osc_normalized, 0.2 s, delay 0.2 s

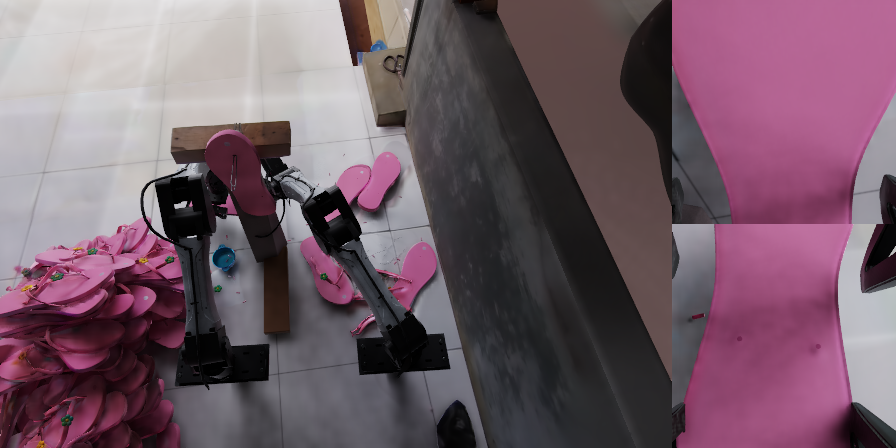R 484 184 88, 6 69 -72, 99 -11 -3, 73. L 491 263 100, -4 -1 -100, 98 -18 -4, 98. Camera -112 -48 1089, 46 -3 -89, -6 -100 0

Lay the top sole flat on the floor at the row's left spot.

[0.000, 0.000, 0.000, 0.000, 0.000, 0.000, 0.19, 0.001, 0.001, -0.030, 0.000, 0.000, 0.000, -1.00]
